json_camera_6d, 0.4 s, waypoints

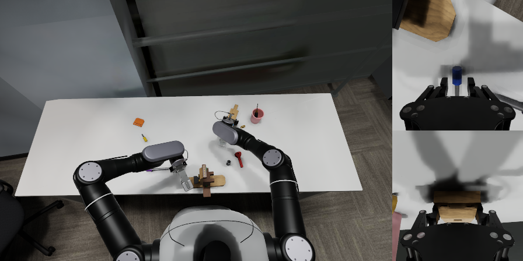R 207 -66 1294, 26 -22 94, -93 -33 18, 48. L -89 201 1135, 1 41 91, -90 40 -17, 27. Camera 1159, -2 -43 -90
{"right": {"position": [0.207, -0.066, 1.294], "rotation": [-0.274, 0.918, 0.287, -0.926, -0.333, 0.181], "gripper": 0.048}, "left": {"position": [-0.089, 0.201, 1.135], "rotation": [0.439, 0.818, -0.372, -0.898, 0.403, -0.174], "gripper": 0.027}}

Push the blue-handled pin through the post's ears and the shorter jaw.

{"right": {"position": [0.247, -0.092, 1.150], "rotation": [-0.462, 0.875, 0.145, -0.865, -0.480, 0.144], "gripper": 0.005}, "left": {"position": [-0.089, 0.201, 1.135], "rotation": [0.439, 0.817, -0.373, -0.898, 0.403, -0.175], "gripper": 0.028}}
